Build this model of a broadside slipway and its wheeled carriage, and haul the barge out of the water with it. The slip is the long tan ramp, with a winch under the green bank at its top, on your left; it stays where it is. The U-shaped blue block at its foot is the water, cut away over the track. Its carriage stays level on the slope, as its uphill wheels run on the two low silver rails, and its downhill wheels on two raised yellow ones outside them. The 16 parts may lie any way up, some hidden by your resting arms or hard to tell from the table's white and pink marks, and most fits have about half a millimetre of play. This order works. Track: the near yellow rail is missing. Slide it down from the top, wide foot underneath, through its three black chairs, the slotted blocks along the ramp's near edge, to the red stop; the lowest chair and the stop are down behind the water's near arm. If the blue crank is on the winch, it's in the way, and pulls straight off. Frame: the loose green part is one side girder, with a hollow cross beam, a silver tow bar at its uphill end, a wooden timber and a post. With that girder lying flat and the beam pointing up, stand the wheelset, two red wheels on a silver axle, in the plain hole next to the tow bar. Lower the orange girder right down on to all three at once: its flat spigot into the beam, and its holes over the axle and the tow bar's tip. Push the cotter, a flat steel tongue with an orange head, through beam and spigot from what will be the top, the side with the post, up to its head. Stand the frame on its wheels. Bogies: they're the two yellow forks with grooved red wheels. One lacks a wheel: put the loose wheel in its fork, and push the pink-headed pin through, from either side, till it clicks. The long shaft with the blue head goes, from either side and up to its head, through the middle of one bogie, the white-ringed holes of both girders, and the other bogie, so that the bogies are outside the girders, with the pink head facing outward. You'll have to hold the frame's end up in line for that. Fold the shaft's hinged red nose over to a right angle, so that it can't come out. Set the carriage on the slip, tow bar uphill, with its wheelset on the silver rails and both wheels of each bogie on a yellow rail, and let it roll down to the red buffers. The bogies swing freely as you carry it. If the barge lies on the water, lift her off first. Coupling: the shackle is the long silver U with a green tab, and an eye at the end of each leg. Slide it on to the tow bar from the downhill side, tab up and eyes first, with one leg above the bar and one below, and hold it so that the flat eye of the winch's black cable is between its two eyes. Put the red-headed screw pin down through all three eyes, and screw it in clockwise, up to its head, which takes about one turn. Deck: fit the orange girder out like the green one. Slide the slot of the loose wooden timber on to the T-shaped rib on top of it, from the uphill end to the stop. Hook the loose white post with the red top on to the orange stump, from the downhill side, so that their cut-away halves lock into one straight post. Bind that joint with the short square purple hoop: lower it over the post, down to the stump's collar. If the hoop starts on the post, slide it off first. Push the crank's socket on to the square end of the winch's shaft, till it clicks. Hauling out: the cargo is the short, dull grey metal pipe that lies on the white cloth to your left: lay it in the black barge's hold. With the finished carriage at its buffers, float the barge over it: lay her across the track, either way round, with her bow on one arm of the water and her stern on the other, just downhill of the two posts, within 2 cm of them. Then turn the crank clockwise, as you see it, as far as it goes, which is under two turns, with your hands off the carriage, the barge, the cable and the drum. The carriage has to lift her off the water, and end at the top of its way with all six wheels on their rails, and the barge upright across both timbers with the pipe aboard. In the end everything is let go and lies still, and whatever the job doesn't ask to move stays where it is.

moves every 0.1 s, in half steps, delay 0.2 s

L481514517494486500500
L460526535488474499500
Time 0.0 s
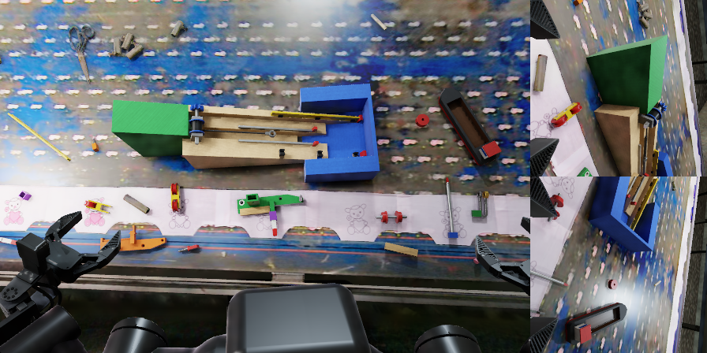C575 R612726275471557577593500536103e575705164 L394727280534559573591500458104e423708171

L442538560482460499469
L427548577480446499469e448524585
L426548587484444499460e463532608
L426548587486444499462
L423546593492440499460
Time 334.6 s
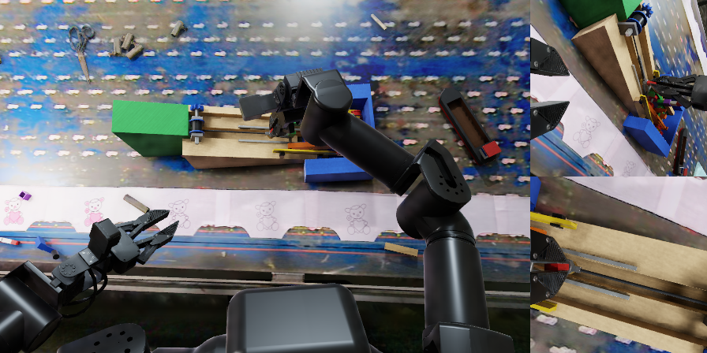C575 R492750342473596499484497599008e561678276 L433727279555564553569500428030e375625189

R498500500478568500500
R498500500488540501500
R498500500496512500500
hold
hold
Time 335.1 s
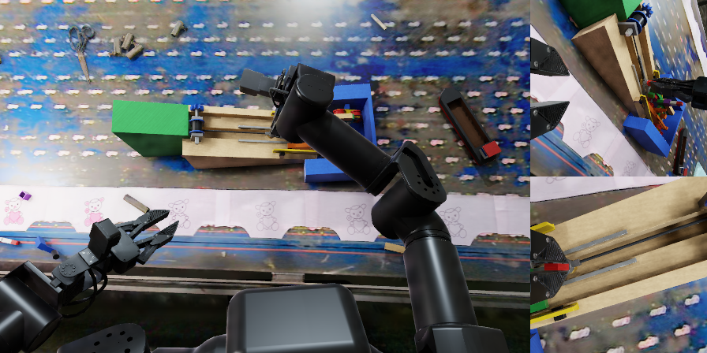C575 R492750342473596497526510596008e552678276 L433727279555564553569500428030e375625189

R500500500500500500520
R500500500500500500520
R500500500500500500516
R500500500500500500506
hold
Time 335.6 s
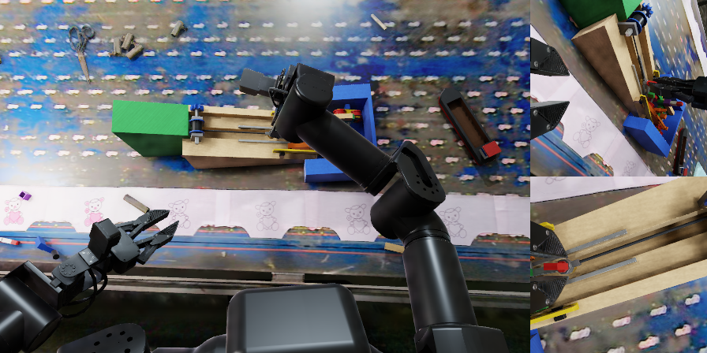C575 R492750342473596497526510596025e552678276 L433727279555564553569500428030e375625189

hold
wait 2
R500500500514456501500
R500500500528414502500
R514504499534400500500
R516504501534402498500
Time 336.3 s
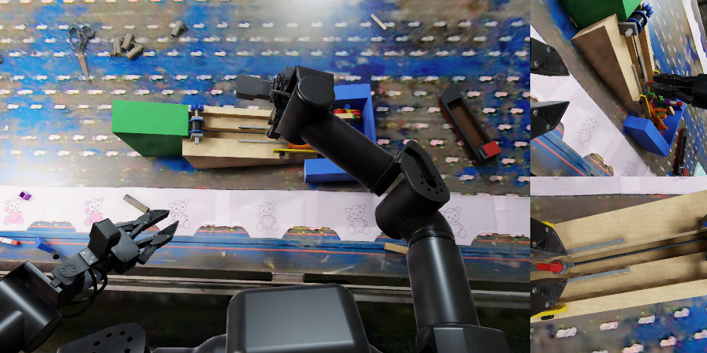C575 R490750342472596498494500600026e556678276 L433727279555564553569500428030e375625189

R514502503532402498500
R512500505532402500500
R513500509534398500500
R514500507536394498500
R510498505524430498500
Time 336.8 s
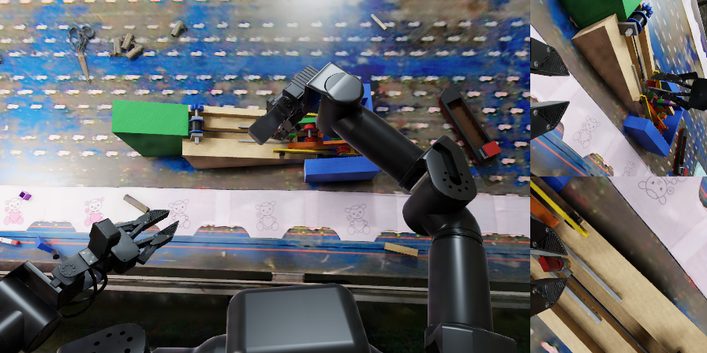C575 R491751341470595501422475557026e563674277 L433727279555564553569500428030e375625189

R510494501510466499500e471478508
R508496505502494498484
R502498502500500500484
R500500500500500500487
R500500502500500500494
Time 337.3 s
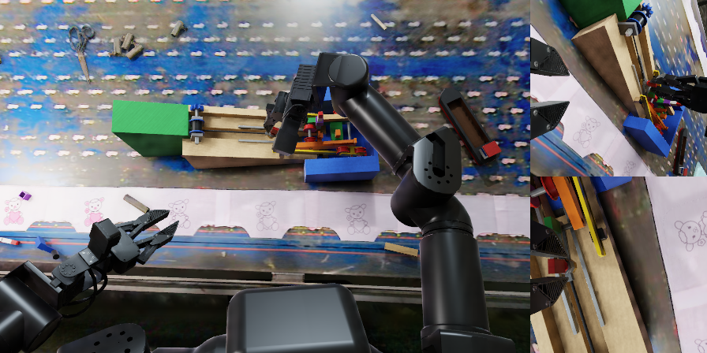C575 R492750342470595502408471527017e557669280 L433727279555564553569500428030e375625189

R500498502500500500494
R500498502502500500494
R500500500492528499504
R500500500482558499500
R500500500478568500500
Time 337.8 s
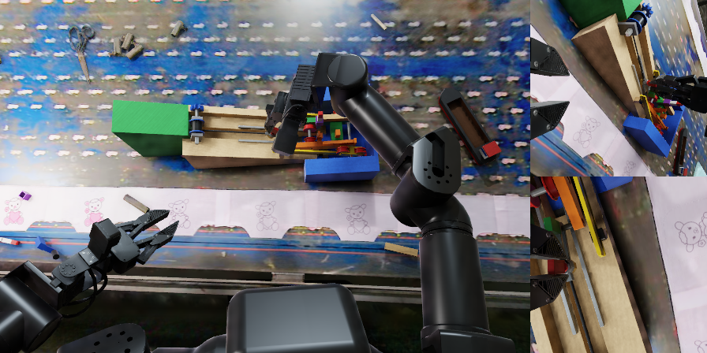C575 R492750342472596502410473534017e558670279 L433727279555564553569500428030e375625189

R500500500500500500500
R500500500500500500490
R500500502494514498490
R498500500498510500504
hold
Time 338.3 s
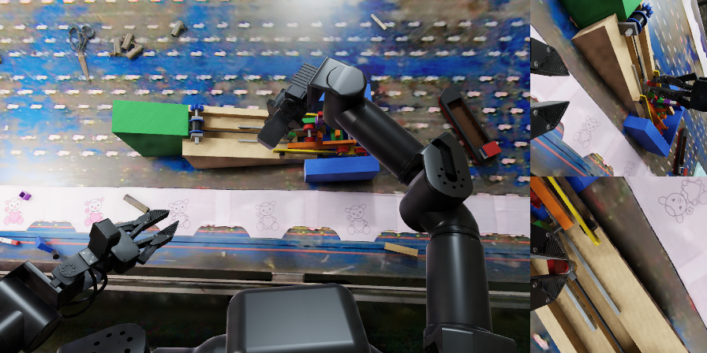C575 R492750342473596501421477557017e563673278 L433727279555564553569500428030e375625189

R500500500500500502515
R500500500500500502515
R500500500500500502512
R502500500500500500505
hold
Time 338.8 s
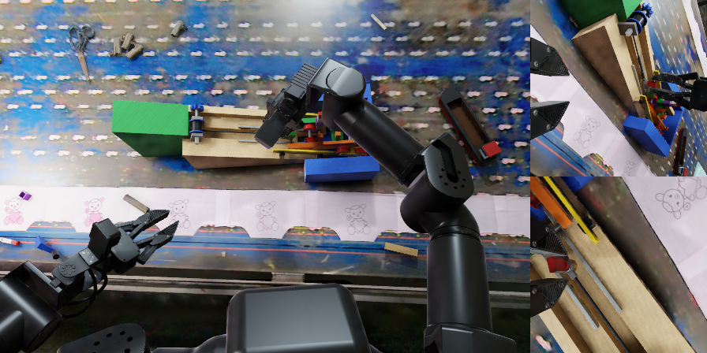C575 R491750342473596502421477557030e563674278 L433727279555564553569500428030e375625189

hold
hold
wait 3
R510470501
R516440499
R514438503
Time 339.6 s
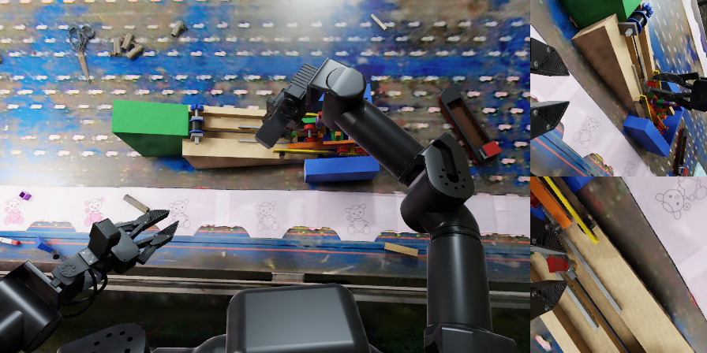C575 R493749341473596501421478558031e564673278 L433727279555564553569500428030e375625189

R508452505
R504476500
R500488502
hold
hold
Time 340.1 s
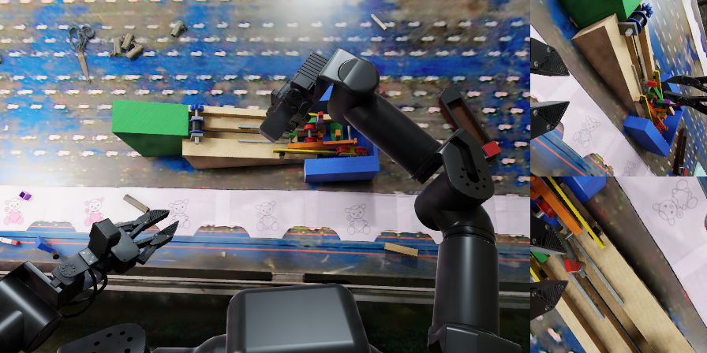C575 R495740342473596502422477558031e571671277 L433727279555564553569500428030e375625189

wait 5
R519494481498508500500
R541488461496516498500
R573488435492524495500
R588488416490528493500
R596492408492530493500
R595496406492528493500
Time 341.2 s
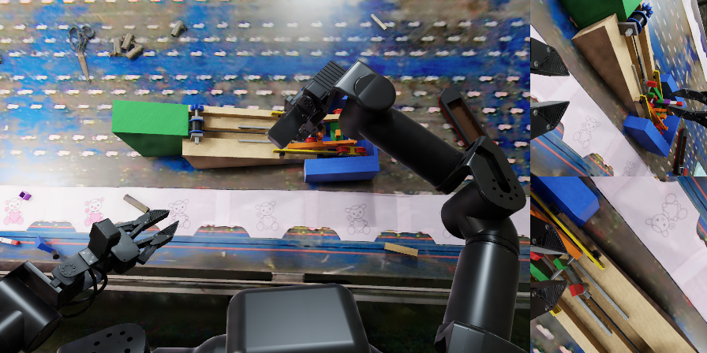C575 R508736331477597502432482571031e586673271 L433727279555564553569500428030e375625189

R597502406492530493500
R596502410492532493500
R598508408492530493500
R598510408494530494500e574494415
R598516408494532494500
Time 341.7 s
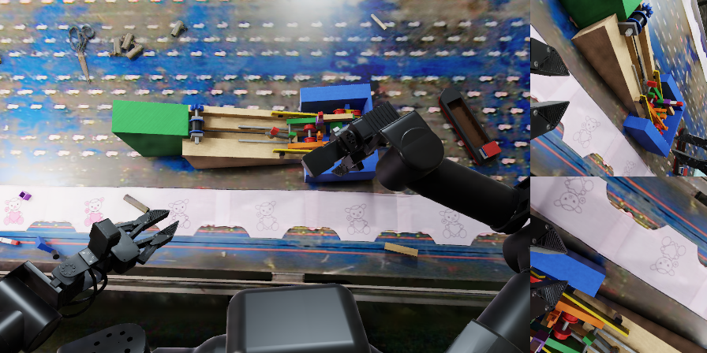C575 R533735309483599501454491588031e609672254 L433727279555564553569500428030e375625189

R597520406494532494500
R596526408495532492500
R596530408495532492500
R594538408495532492500
R596544410495532492500
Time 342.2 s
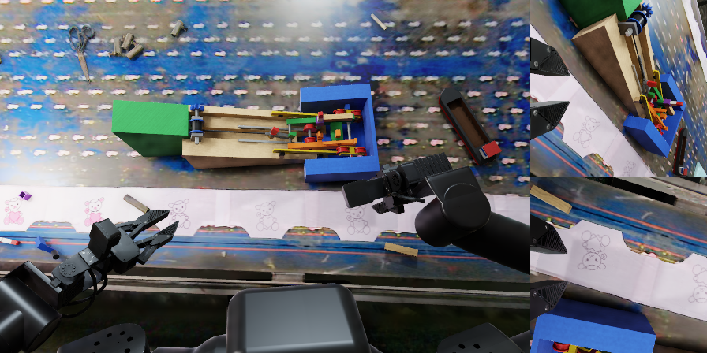C575 R557740287489599502481496598031e625666233 L433727279555564553569500428030e375625189

R590556412495532492500
R590564418495532490500
R577582425495532492500
R569598433497532492500
R550586449495526492500
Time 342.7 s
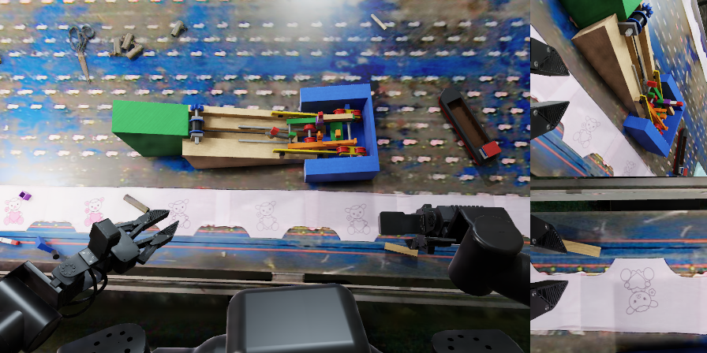C575 R578754269496600503510498600031e631655217 L433727279555564553569500428030e375625189

R533566462494518494500
R509534485498508498500
R503514490
R498504498
hold
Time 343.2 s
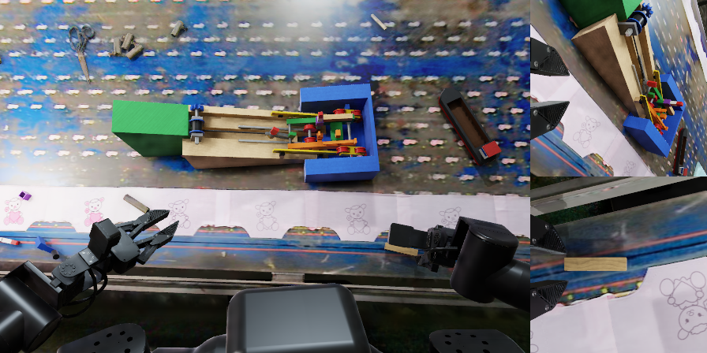C575 R585767262500600501523499597031e631656216 L433727279555564553569500428030e375625189

R500502496
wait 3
R498516496500502500507
R498528494500502498507
R497532492498502498505
R496530496
R500524498
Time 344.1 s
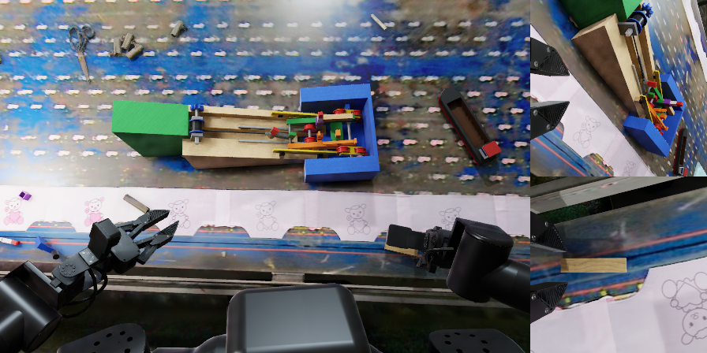C575 R585772261501600500524499597037e631658217 L433727279555564553569500428030e375625189

R500520498
R498510500
R498504500
R498500502500500500470
R500500502500500500470
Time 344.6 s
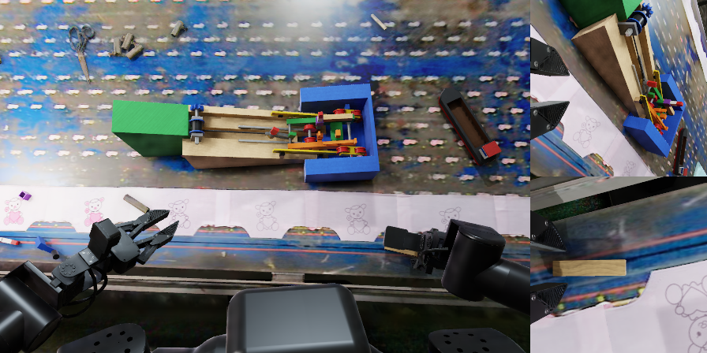C575 R585775261501600500525500597037e630661217 L433727279555564553569500428030e375625189

R500500502500500500478
R500500502500500500490
R500500502500500500490
R500500502500500500490
hold
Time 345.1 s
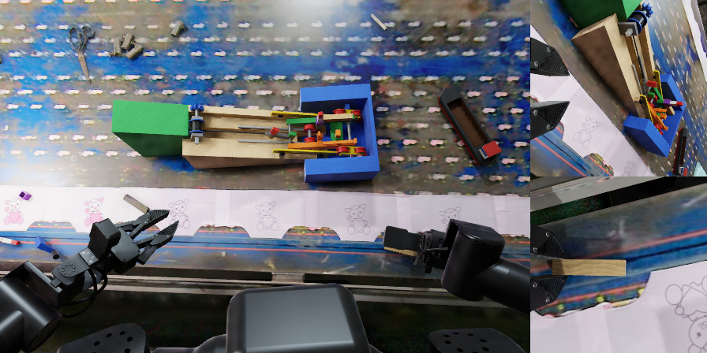C575 R585775261501600500525500597018e630660217 L433727279555564553569500428030e374625190

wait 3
R496478504502498502490 L532494502488502499500
R492456503504496502490 L564488504476504498500
R450438523517478513490 L614470510466510496500
R407434540526462524490 L639466514458512495500
R387434542534454526490 L657456521460514497500
R385436540536454525490 L659454525460514497500
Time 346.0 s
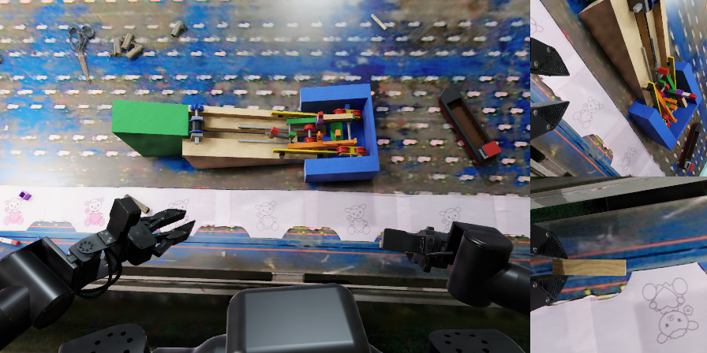C575 R574765265491599510510491599018e631656215 L450725278556576532569478431030e373633202

R383436534539454523490 L650454530462512495500
R433464515521474511490 L609462525480510495500
R431466513521474511490 L609466519478508495500e577602638
R451476515518480507490 L570480509480504501500e560568594
R425464517525476512490 L574480507482506497500
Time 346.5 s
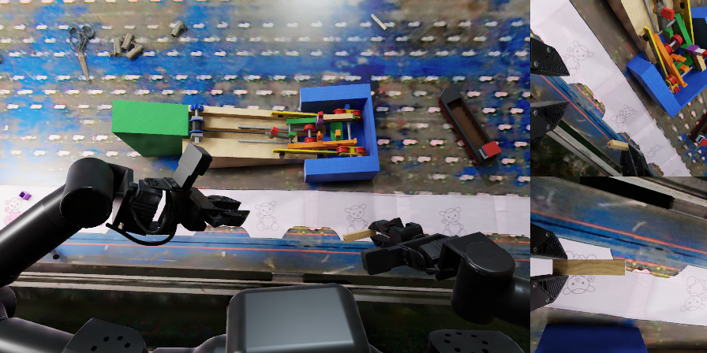C575 R551752276469590531481462590017e632653214 L478719282556583504566458438030e376662238

R400448533541466513490 L560486508482504501500
R371438533547460515490 L542490507488504499500
R376440532549462513490 L516494505
R375438534551466512490
R377442534551470510490e465604510
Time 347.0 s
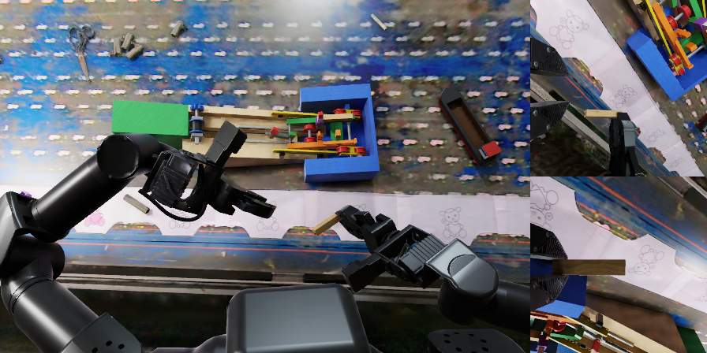C575 R526738285449570550463430561017e630662216 L490715283557582492564450441030e387670254

R402456523540476507490e466592504
R435474516526486506490
R469488508514494503490
R490498499
hold
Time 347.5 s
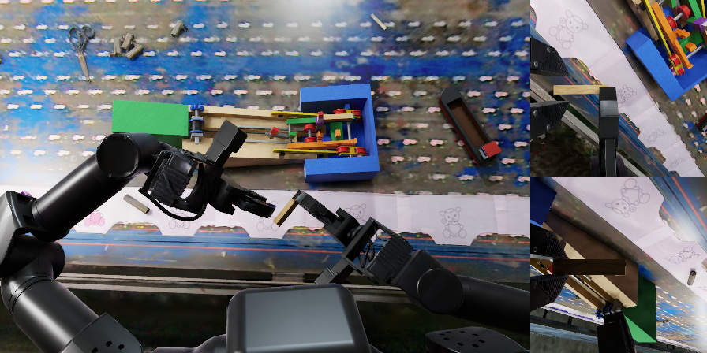C575 R505727292436549559459413528017e624679219 L490715283557582492564450441030e387670254

hold
hold
L514522499500498502500
L528544498
L535550492498498502500
L533544490
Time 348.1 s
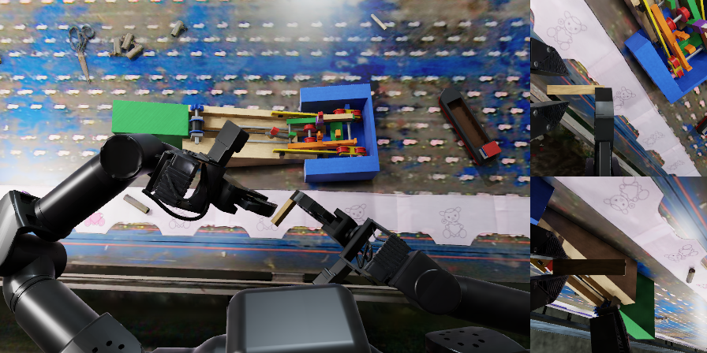C575 R505727292436549559459413528017e624680219 L492720284556583493565451441030e388671254

L522532494
L517522493
L510510499
L504504498
L502500500500500500471
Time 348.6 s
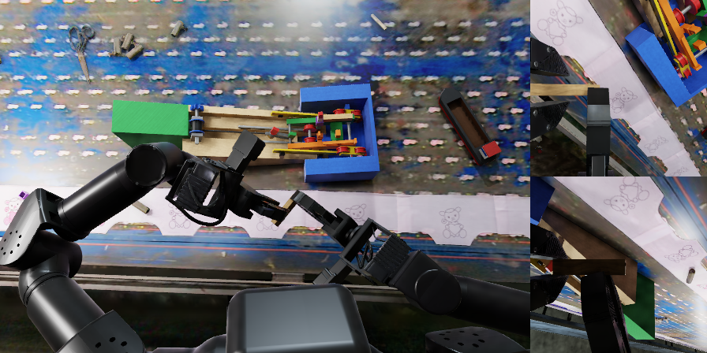C575 R505727292436549559459413528017e624679219 L497727282556583493565451442030e391676255

L500500502500500500471
L500500502500500500479
L500500502500500500488
L500500502500500500488
L500500502500500500488
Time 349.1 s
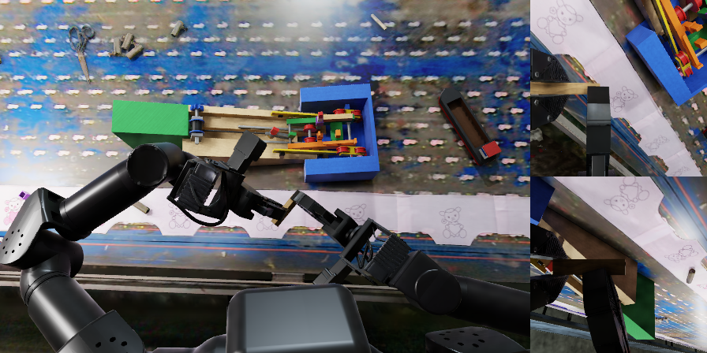C575 R505727292436549559459413528017e624679219 L498727282556583492565451442014e392677256

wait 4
R498500500500500500514
R498500500500500500513
R500500500500500500511
R500500500500500500505
hold
hold
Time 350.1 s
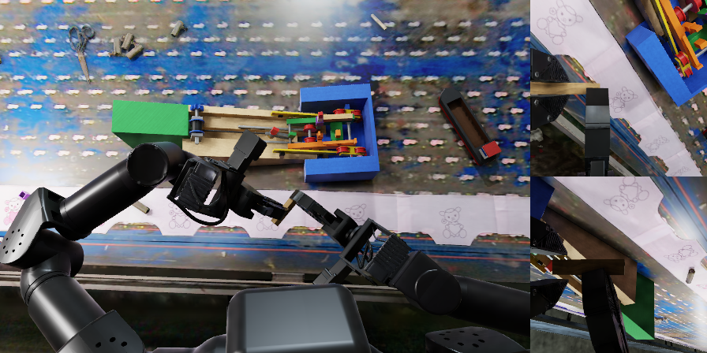C575 R505727291436549559459413528029e624679219 L498727283555583492565451442013e392676256

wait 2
R511492493
R519486483
R532476472
R540470465
R536476468
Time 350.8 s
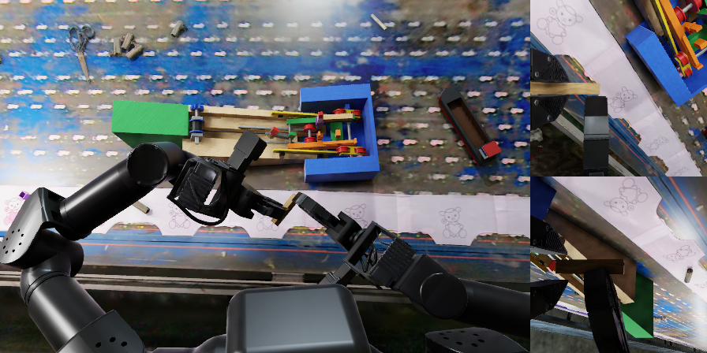C575 R508724288436549559459413527029e626674217 L498727283555583492565451442013e392676256

R528484478
R515492489
R506498498
hold
hold
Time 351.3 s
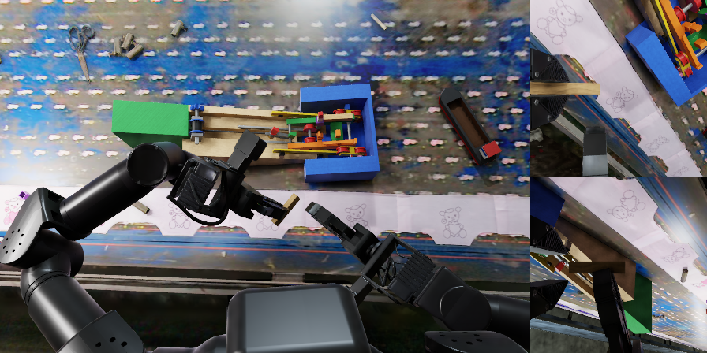C575 R514721283436549559459413528029e631660213 L498727283555583492565451442013e392677256

R518500499489508507500 L500500502510508499490
R536502498479516515500 L500500504520518497490
R560504496468526522500 L500496504532530496490
R575506495460532527500 L502494504538538497490
R582504498460534527500 L504494502540540497490
R586502502462536527500 L504494504542540497490
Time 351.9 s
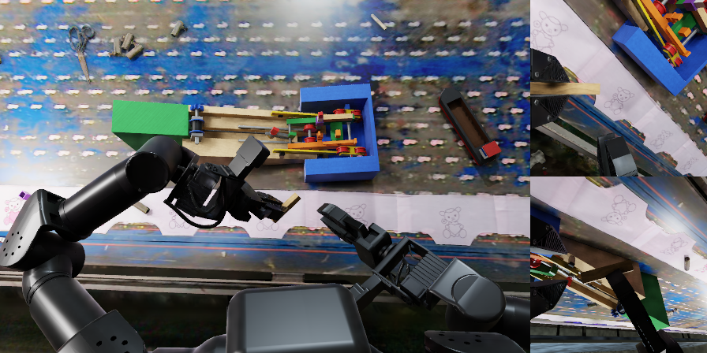C575 R524722281437553557481418555029e632647211 L497727284556583499551465421013e392677255

R588506502460536527500 L504494502540540499490e485494487
R588508500460538527500 L502494498540540501490e475476486
R590508500462540527500 L496498500542538505490
R588510496460538527500e483444491 L496500498540536505490
R588512496460540527500e484450495 L496502496528528504490
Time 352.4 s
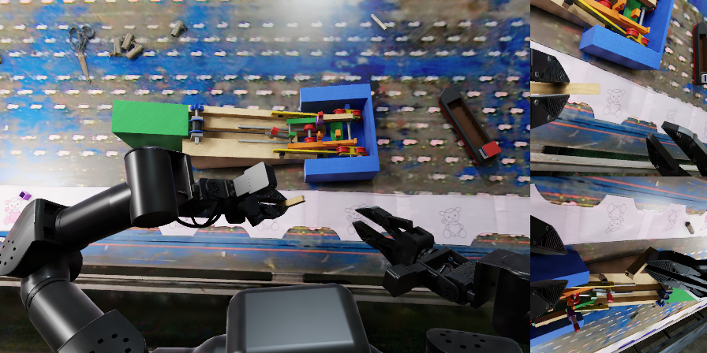C575 R543724279440557556525446581029e629626206 L498725286558581510518500402013e389677252

R587516490458540527500 L492504495520520505490
R585516488458540527500 L496502500510510503490
R587514490460540527500 L498502498
R540508495471520518500
R496504502479500509500
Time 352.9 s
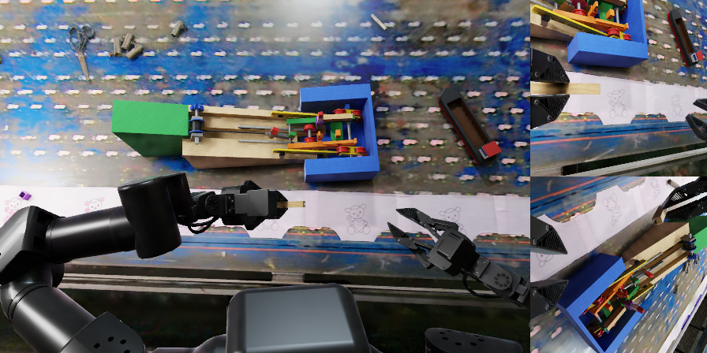C575 R564726278444562555564490576029e627618204 L498725286559580514502515401013e385673250

R427490515494470502500
R380484524506448498500
R358476530512440501500
R360476531514440503500
R359474533516442507500
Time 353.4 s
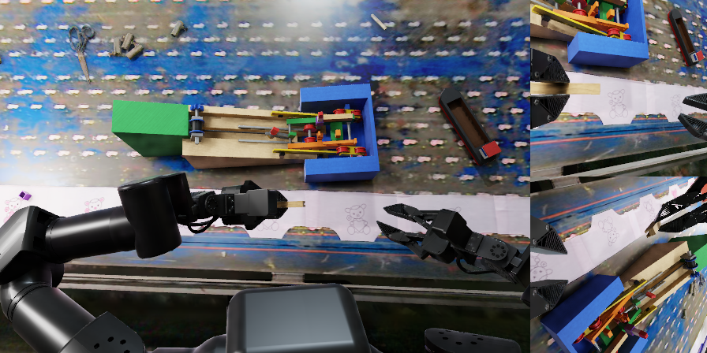C575 R547726280432565533540496591029e628628209 L498725286559580514503515401014e385673250

R361474537517444509500
R390476533513458511500
R418474530511472511500
R461486519508486505500
R485490509e490530501
